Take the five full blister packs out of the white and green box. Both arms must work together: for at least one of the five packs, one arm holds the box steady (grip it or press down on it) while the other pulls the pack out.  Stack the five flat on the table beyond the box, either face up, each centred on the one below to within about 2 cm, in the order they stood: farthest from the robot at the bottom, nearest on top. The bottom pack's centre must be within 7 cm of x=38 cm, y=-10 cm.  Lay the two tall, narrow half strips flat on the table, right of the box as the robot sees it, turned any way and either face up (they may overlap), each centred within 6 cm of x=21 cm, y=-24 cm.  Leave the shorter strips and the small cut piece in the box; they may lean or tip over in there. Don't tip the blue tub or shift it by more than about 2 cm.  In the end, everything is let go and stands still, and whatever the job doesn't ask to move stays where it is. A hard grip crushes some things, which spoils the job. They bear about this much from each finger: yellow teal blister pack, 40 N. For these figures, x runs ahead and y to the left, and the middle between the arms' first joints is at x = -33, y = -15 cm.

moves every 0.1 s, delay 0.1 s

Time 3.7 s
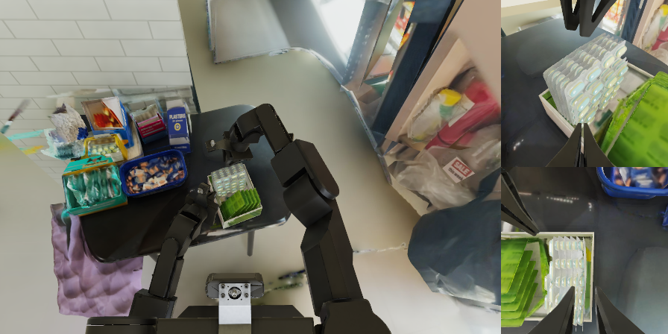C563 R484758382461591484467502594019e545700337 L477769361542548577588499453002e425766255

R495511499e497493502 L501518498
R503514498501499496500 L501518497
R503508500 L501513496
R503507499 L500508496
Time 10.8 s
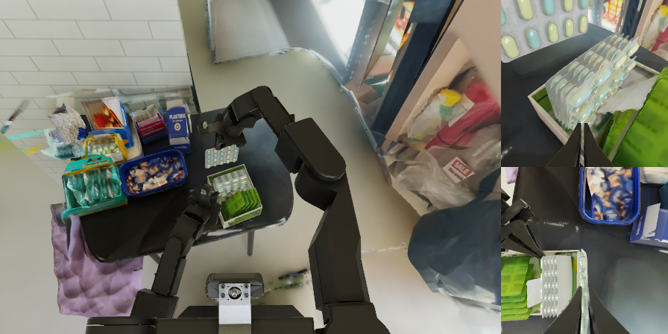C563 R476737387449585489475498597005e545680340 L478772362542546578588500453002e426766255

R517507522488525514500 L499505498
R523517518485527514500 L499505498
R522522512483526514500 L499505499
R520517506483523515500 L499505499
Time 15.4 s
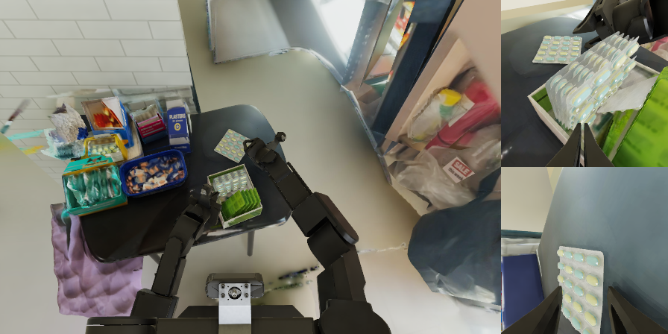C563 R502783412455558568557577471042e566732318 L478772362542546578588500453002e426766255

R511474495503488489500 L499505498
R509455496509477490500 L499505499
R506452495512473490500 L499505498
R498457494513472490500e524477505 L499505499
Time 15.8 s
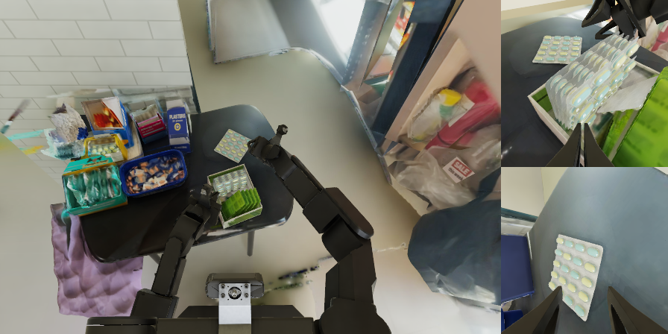C563 R508772410449562560573568492042e574726320 L478772362542546578588500453002e426766255

R485470486511471490500e513483505 L499505499
R482476483510472491500 L499505498
R487477486510472490500 L499505498
R490474489511473490500 L499505499
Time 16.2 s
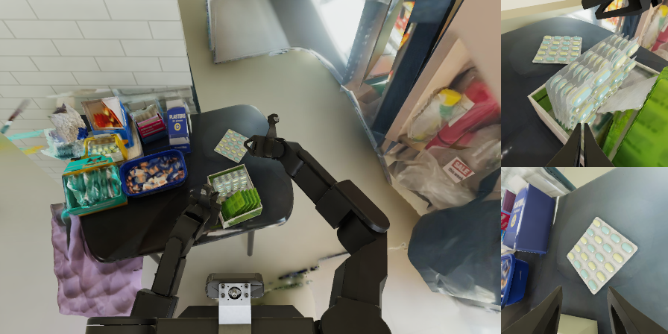C563 R501763402435563543576555535042e580717323 L478772362542546578588500453002e426766255

R490476490511473489500 L499505499
R490481488510473489500 L499505499
R490484489510473489500 L499505498
R492487490510474489500 L499505499
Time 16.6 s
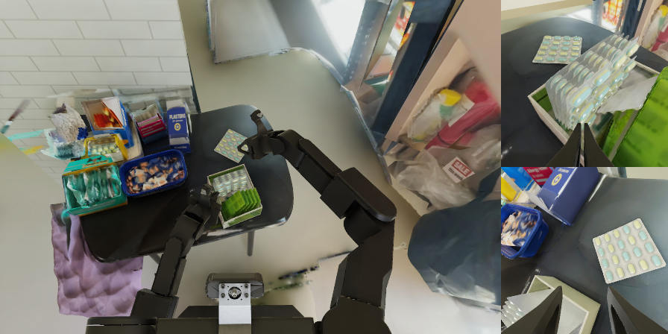C563 R496756395430568524560536572042e580708327 L478772362542546578588500453002e426766255

R489489490510474489500e485484512 L499505499
R484490489510473490500e480486513 L499505498
R476491487509473492500 L499505499
R476490488510473491500 L499505499
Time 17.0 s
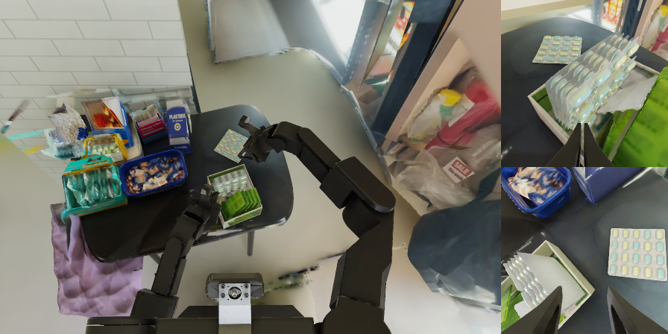C563 R494754389436576508531517594042e576701331 L478772362542546578588500453002e426766255

R479494487510472490500 L499505499
R479498487509472490500 L499505498
R477499486509472490500 L499505499
R477498486510473490500 L499505499
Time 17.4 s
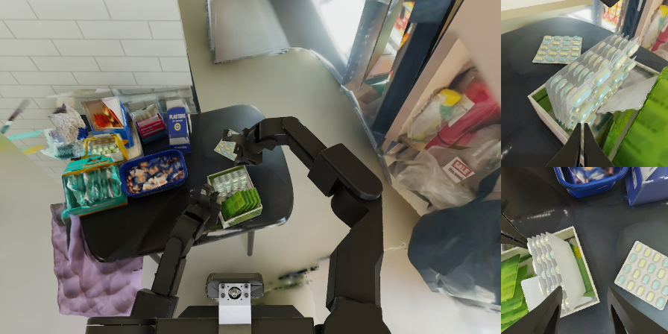C563 R490755382448586494491501600042e566695335 L478772362542546578588500453002e426766255

R479502489508478493500 L499505498
R481507491505483495500 L499505498
R486505495502491497500 L499505499
R489499498 L499505498
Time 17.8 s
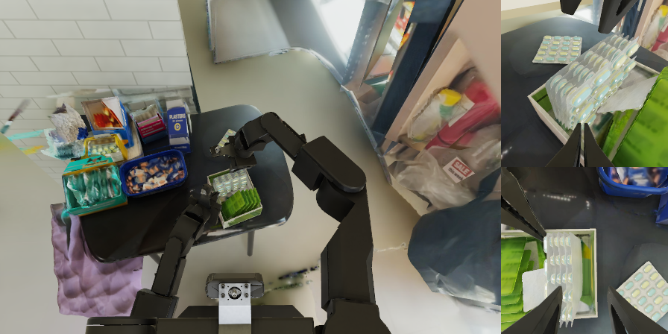C563 R486758378459591490467495594042e558692338 L478772362542546578588500453002e426766255

R492496500e497503500 L499505498
R492495500e497503500 L499505498
R489495499 L499505498
R491498497 L499505499
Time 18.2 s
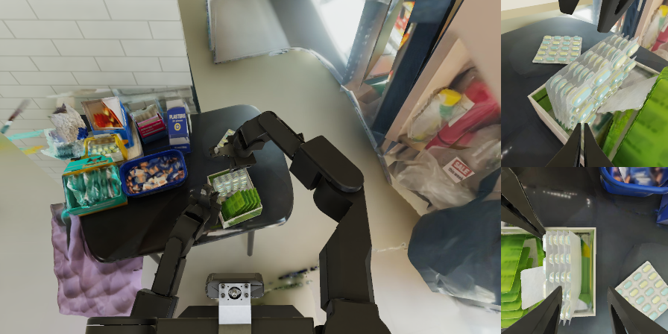C563 R486757379459591491467494594042e557692338 L478772362542546578588500453002e426766255

R494500497 L499505499
L499505498
L499505499
L499505499
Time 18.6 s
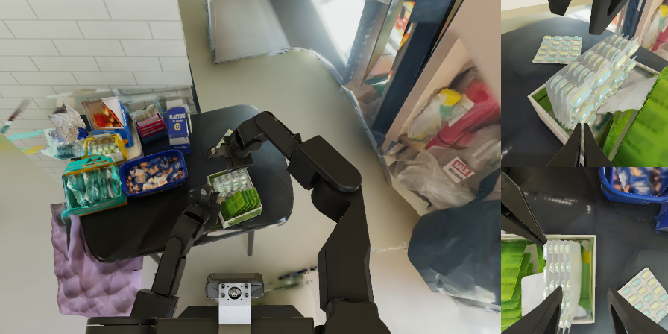C563 R484756378459591491466494594042e556692338 L478772362542546578588500453002e426766255

L499505498
L499506498
L499505499
L499505498
L499505499
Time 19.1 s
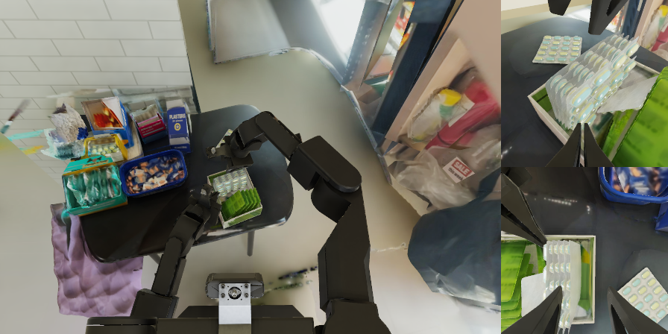C563 R484757378458590490466494594042e556693338 L478772362542546578588500453002e426766255

L499505499
L499505498
R502503493 L499505498
R503507486 L499505498
R503506485 L499505499
R510504494 L499505498
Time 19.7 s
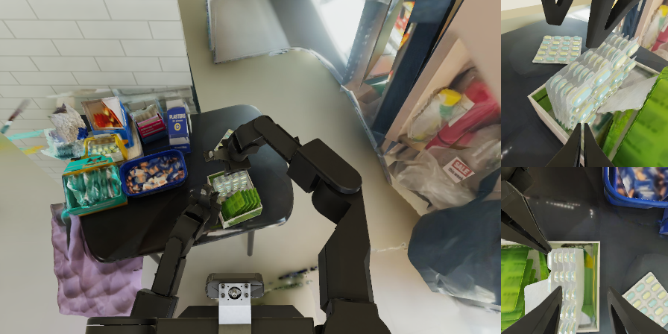C563 R482759374458590489465495593042e557694337 L478772362542546578588500453002e426766255

R510499502 L499505499
R509498503 L499505499
R508498502 L499505498
R508498502 L499505498
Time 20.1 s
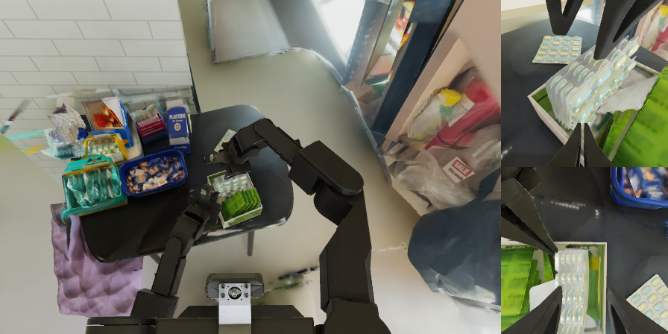C563 R483759374458590490465495594042e558695337 L478772362542546578588500453002e426766255

R507499503 L499505498
R503499502 L499505499
L499505499
L499505499
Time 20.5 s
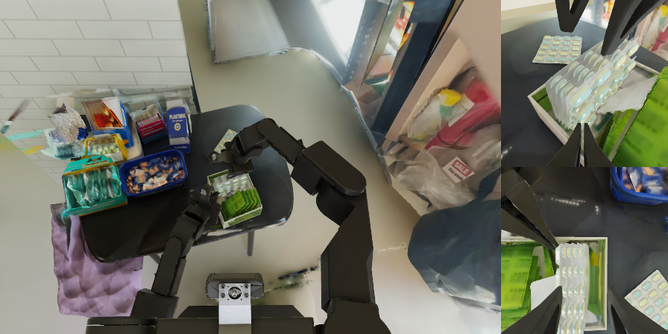C563 R484759374458590490466495594042e559695337 L478772362542546578588500453002e426766255

R501503501 L499505499
R500505501 L499505499
R501508502 L499505499
R500509501 L499505498
R499509500 L499505498
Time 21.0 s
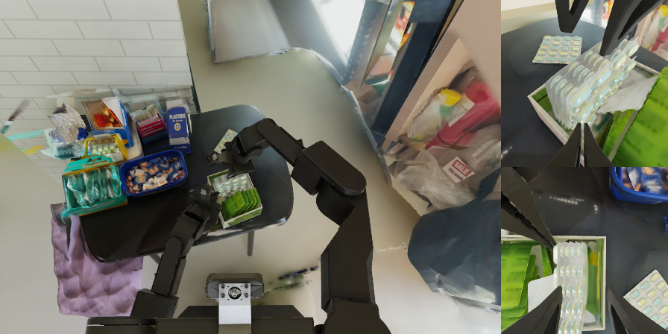C563 R485760376458590491466493594042e559695337 L478772362542546578588500453002e426766255

R498509498 L499505499
R498507498 L499505499
R497506498 L499505499
R496505501 L499505499
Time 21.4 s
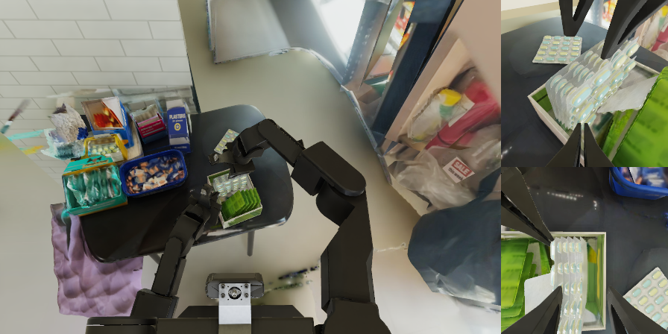C563 R485761376458590491466494594042e559696337 L478772362542546578588500453002e426766255

R495504504 L499505499
R493504507 L499505498
R492503508 L499505498
R492503508 L499505499
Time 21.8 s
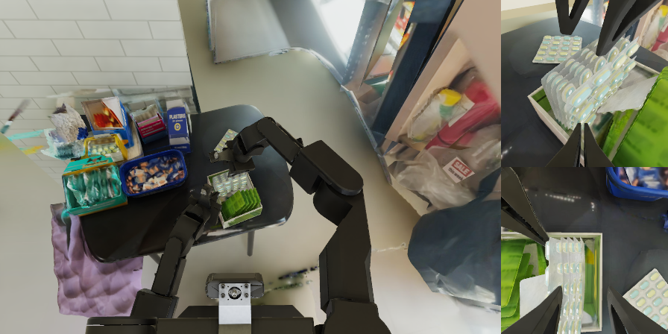C563 R485761378457590491466494594042e557695337 L478772362542546578588500453002e426766255

R492503508 L499505499
R492503508 L499505499
R492502508 L499505499
R493502507 L499505499
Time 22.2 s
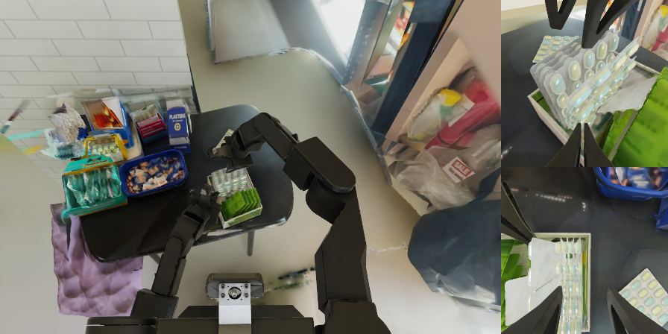C563 R483761381456590491467494594042e551693338 L478772362542546578588500453002e426766255

R493503507e477488503 L499505499
R493498505e481486503 L499505499
R495494504501499497500 L499505499
R495491500496499498500 L499505499
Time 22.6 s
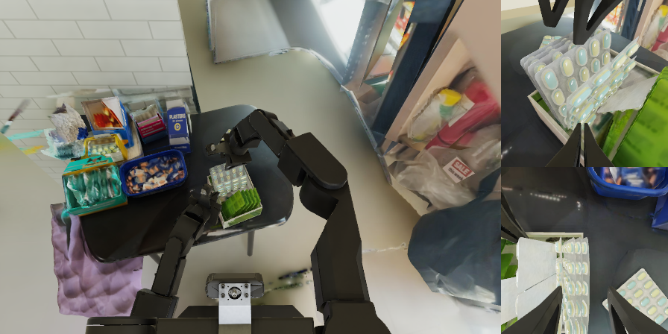C563 R483761383457590490467495594042e546689339 L478772362542546578588500453002e426766255

R496490497493499497500 L499505499
R495494497493500496500 L499505499
R497499492492500497500 L499505498
R499502496496501497500 L499505499
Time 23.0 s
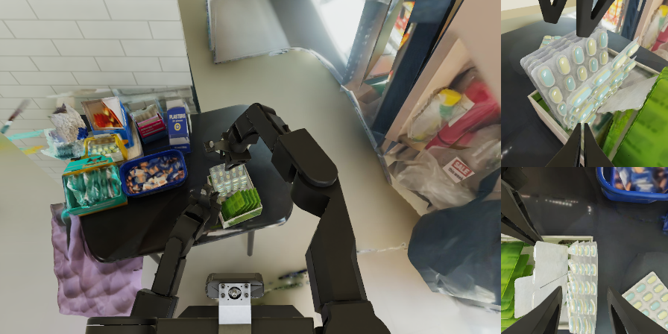C563 R483759380461590479465507593042e541687339 L478772362542546578588500453002e426766255

R497500500 L499505499
R495500499 L499505499
R495500498 L499506498
R495500498 L499505499
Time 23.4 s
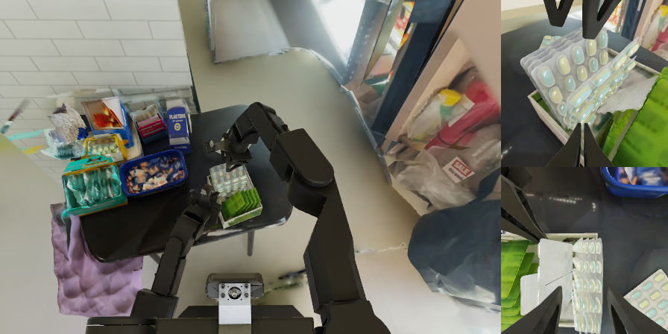C563 R484759380462590478466508594042e539687339 L478772362542546578588500453002e426766255

R494500498 L499505499
R496500499 L499505499
R496500499 L499505499
R497500499 L499505499
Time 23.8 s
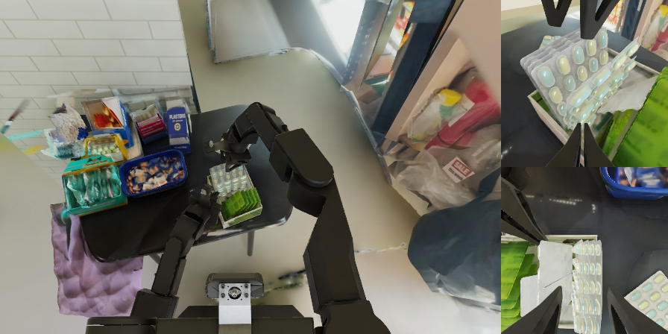C563 R483759380462590478466508594042e538687339 L478772362542546578588500453002e426766255

L499505499
L499505499
L499505499
R500503501 L499505498
R501506501 L499505499
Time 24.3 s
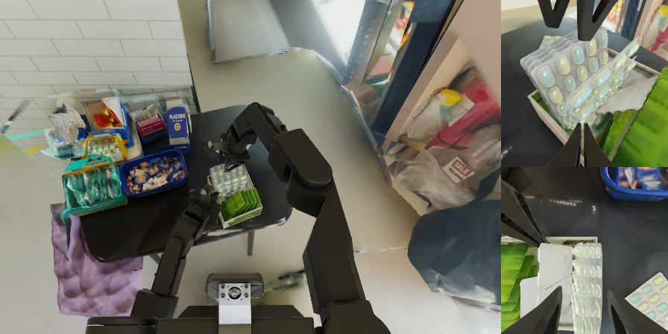C563 R482759380461589478465508594042e537687339 L478772362542546578588500453002e426766255

R501508501 L499505499
R501505501 L499505499
R500506500 L499505499
R501507500 L499505499
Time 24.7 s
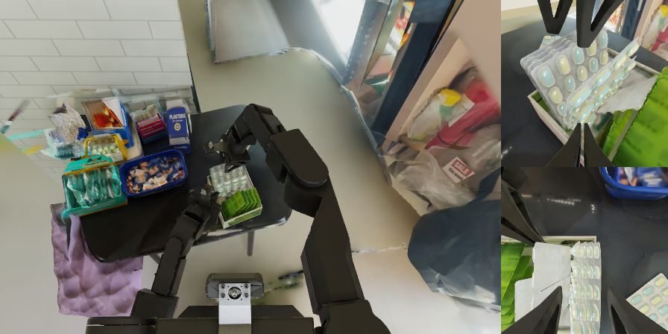C563 R483761380461590478466508594042e535687339 L478772362542546578588500453002e426766255

R501508499 L499505499
R501509499 L499505499
R500511498 L499505498
R501513497 L499505499
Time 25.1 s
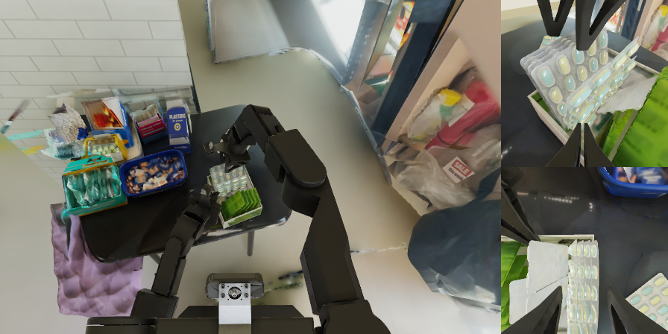C563 R483763381461590479466507594042e534687338 L478772362542546578588500453002e426766255

R501510497 L499505499
R501507497 L499505499
R501505498 L499505499
R500504497 L499505499
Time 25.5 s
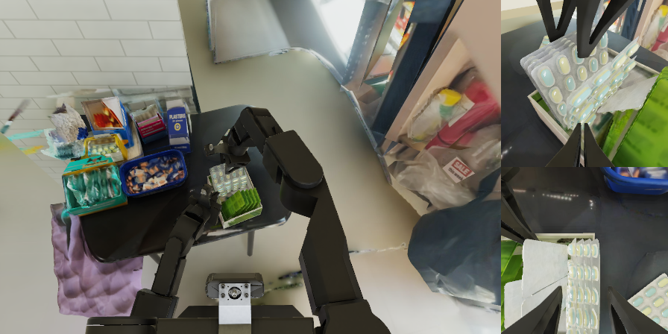C563 R483764381462590479466507594042e533688338 L478772362542546578588500453002e426766255

R500504497 L499505499
R499503497 L499505499
R500503498 L499505499
R501502499 L499505499
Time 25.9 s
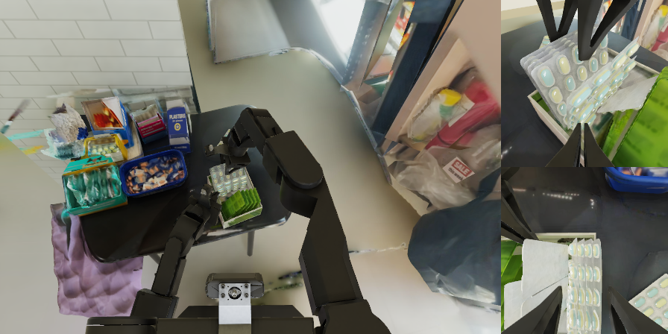C563 R483765380462590478466508594042e533688338 L478772362542546578588500453002e426766255

L499505499
L499505499
L499505499
L499505499
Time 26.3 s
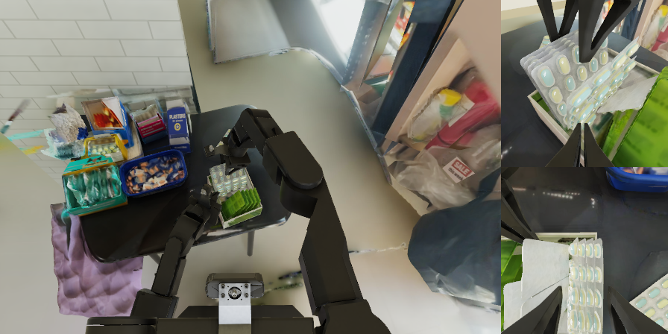C563 R483766380462590478466508594042e534689338 L478772362542546578588500453002e426766255

L499505499
R502499498500500500493e513504501 L499505499
R503499495500500500493e519505501 L499505499
R500497493499501503495 L499505499
R511500496 L499505499
R507499498499500500493 L499505499
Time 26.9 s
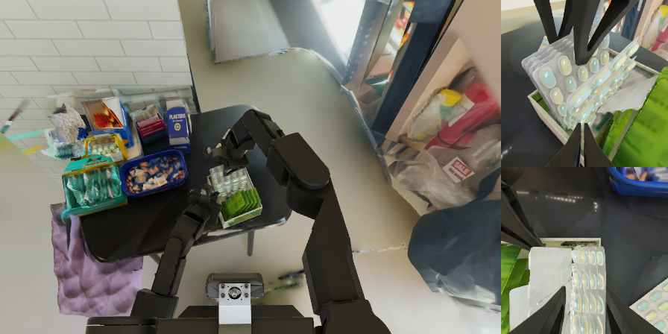C563 R483765378463591479466508594035e538690338 L478772362542546578588500453002e426766255

R504499499499500501493e501497501 L499505499
R502498502500500500488 L499505499
R506498503501499498492 L499505499
R504495505501500499495 L499505499
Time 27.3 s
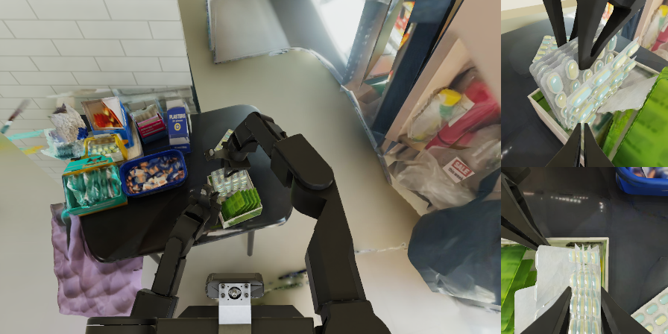C563 R483766377461589477465509593024e539690339 L478772362542546578588500453002e426766255

R502494505 L499505499
R500489508 L499505499
R499485511 L499505499
R497477511502500499506 L499505499
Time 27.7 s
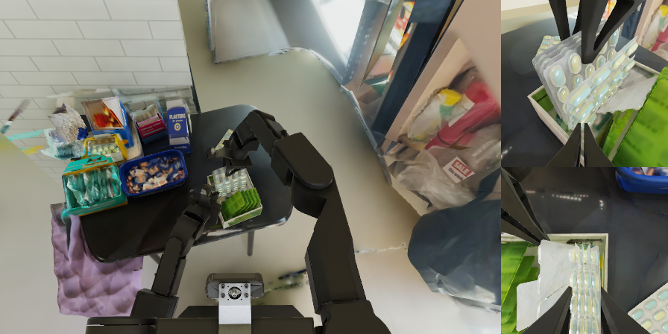C563 R484764378461589476465510593024e539688339 L478772362542546578588500453002e426766255

R497472508 L499505499
R500466507 L499505499
R500462507e504477502 L499505499
R503459509e503472501 L499505499
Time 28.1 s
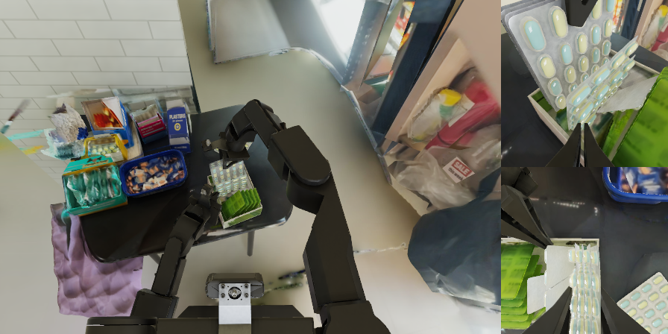C563 R480752380460589476466510593024e537682339 L478772362542546578588500453002e426766255

R509460509502500498500 L499505499
R503470518501508505500 L499505499
R499481528500516511500 L499505499
R501494528494524515500 L499505499
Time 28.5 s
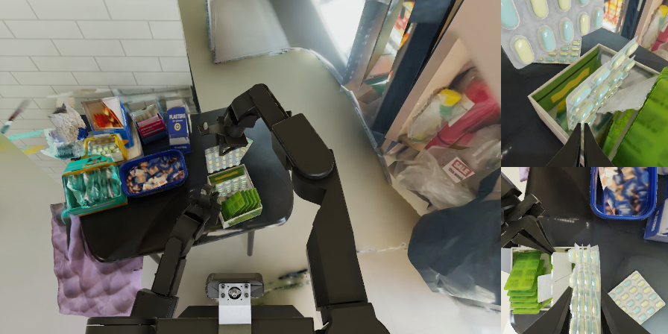C563 R480739386454587482473506596024e538676339 L478772362542546578588500453002e426766255

R504502523489526517500 L499505499
R515516515485525515500 L499505499
R516519512483527515500 L499505499
R516513508484524516500 L499505499
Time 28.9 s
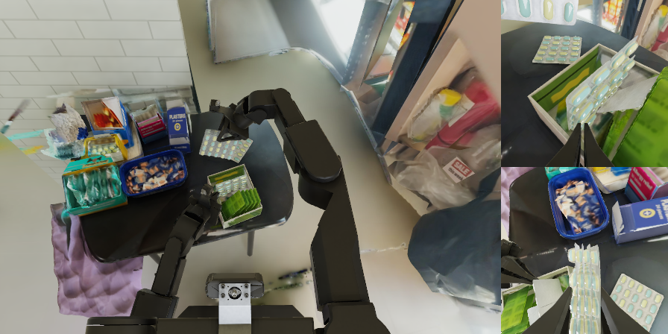C563 R481739396431572492511521597023e546683339 L478772362542546578588500453002e426766255

R509507503485521517500 L499505499
R505508503484522517500 L499505499
R506509501484522517500 L499505499
R509512502485522517500 L499505499
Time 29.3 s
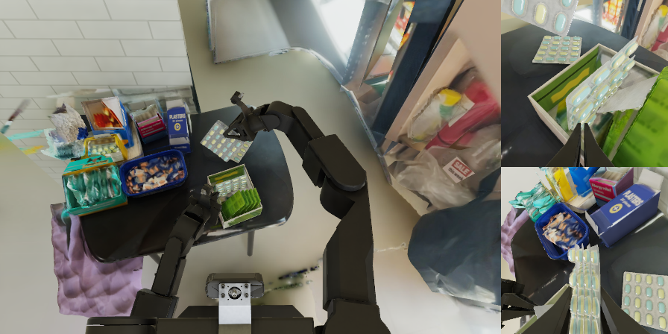C563 R485742400416554506535546582023e561693336 L478772362542546578588500453002e426766255

R510513503485522517500e532535484 L499505499
R509517505485523517500e526537483 L499505499
R508517505486524518500 L499505499
R511521505486523516500 L499505499
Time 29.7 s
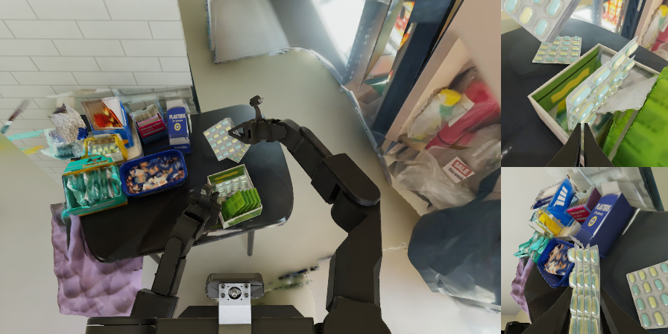C563 R488748405411538527546570554023e570705331 L478772362542546578588500453002e426766255

R512521507487524517500 L499505499
R512527509487525516500 L499505499
R513532507486524516500e500545477 L499505499
R513535509486525516500e494548475 L499505499
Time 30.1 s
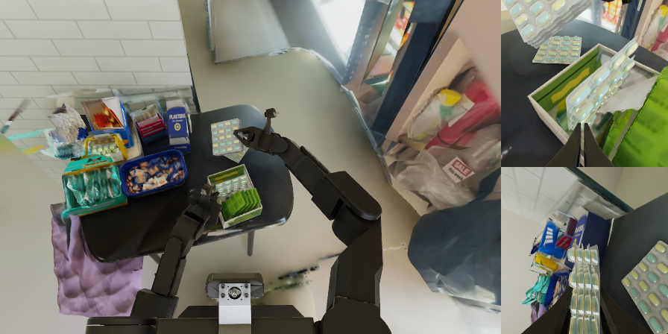C563 R495758410419527551544587523023e572718325 L478772362542546578588500453002e426766255

R509534510487527518500 L499505499
R500534509487525517500 L499505499
R503534511487525516500 L499505499
R504529506492515510500e476529485 L499505499
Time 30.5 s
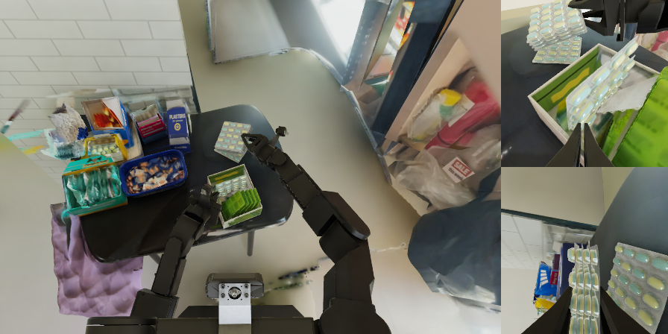C563 R498770415437521574525597494023e568731318 L478772362542546578588500453002e426766255

R502525499496505503500e481523487 L499505499
R502517499497504504500 L499505499
R501511500 L499505499
R499506500 L499505499
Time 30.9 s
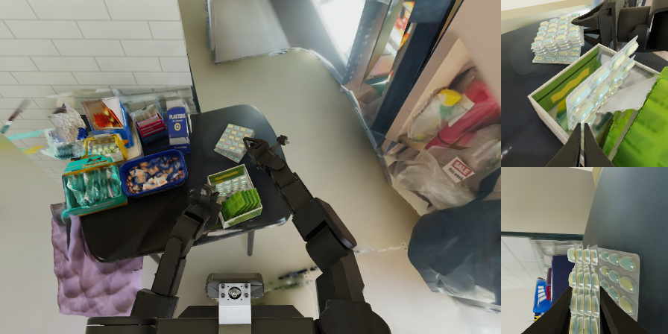C563 R500777415439522576522597489023e563737315 L478772362542546578588500453002e426766255

R496503500 L499505499
R496501499 L499505499
R496501499 L499505499
R496500499 L499505499
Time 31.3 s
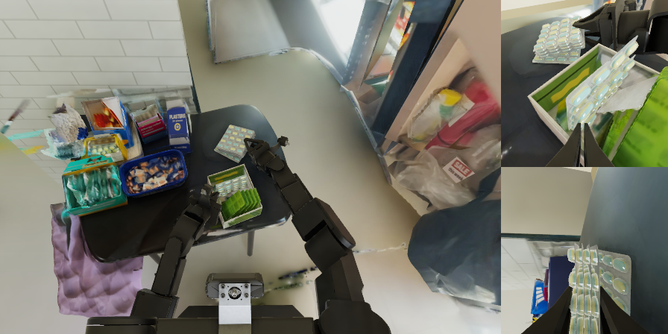C563 R500778415440523576522597489023e562737315 L478772362542546578588500453002e426766255

R496500499 L499505499
R497500499 L499505499
R498499500 L499505499
L499505499
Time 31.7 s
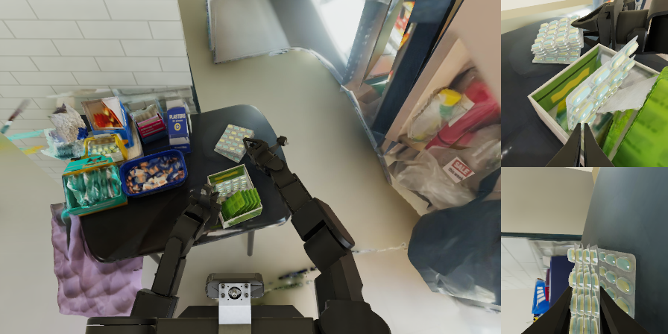C563 R499778415439522576522597489023e562737315 L478772362542546578588500453002e426766255

L499505499
R496499497 L499505499
R493499494 L499505499
R492499492 L499505499
R494501492 L499505499
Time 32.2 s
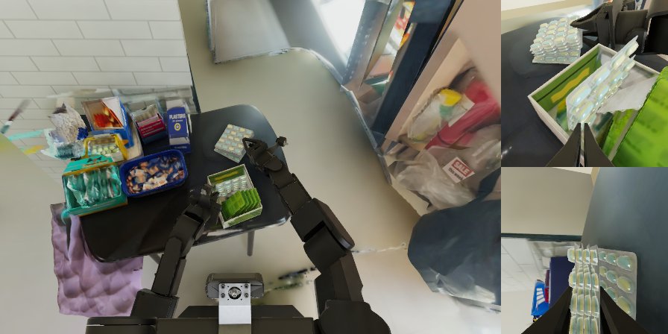C563 R497777414440522577522597489023e562738315 L478772362542546578588500453002e426766255

R498502496e498507493 L499505499
R501503498e498507494 L499505499
R500501499499501501515 L499505499
R499502498499500499515 L499505499
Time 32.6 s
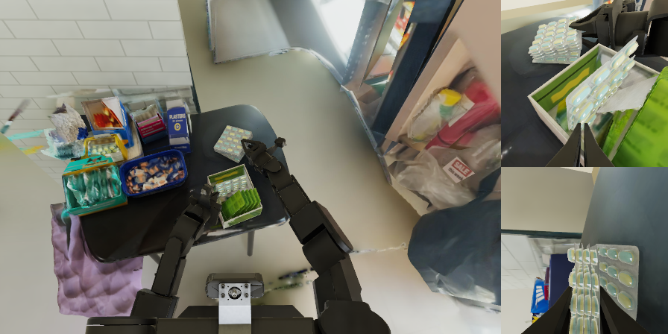C563 R497778413440522577522597489027e562740313 L478772362542546578588500453002e426766255

R499501498499500498523 L499505499
R499500498498500497514 L499505499
R500501498496499491508 L499505499
R501500500495499487500 L499505499
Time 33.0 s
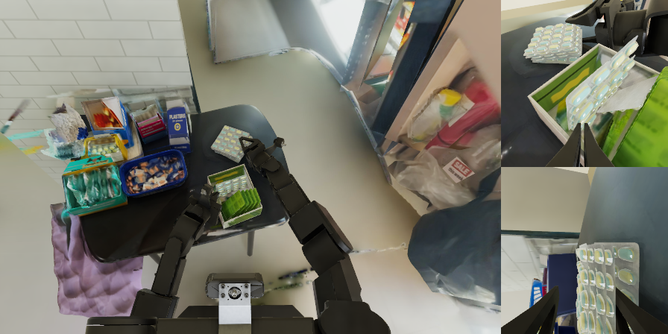C563 R496779412442530576527595484049e562739314 L478772362542546578588500453002e426766255

R505497500494499482500 L499505499
R512495503492499478500 L499505499
R522493499494499480500 L499505499
R528491496496500484500 L499505499
